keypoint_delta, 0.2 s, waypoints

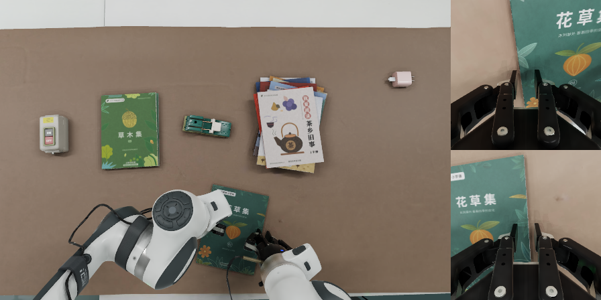R 107 831 -148, -9 95 30, 95 17 -27, 26. L -55 833 -124, 10 97 -22, 94 -16 -29, 26. Camera 861, 0 99 11, 100 0 0

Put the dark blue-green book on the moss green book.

R498505501496499501505500499 L500504500504499499495501501
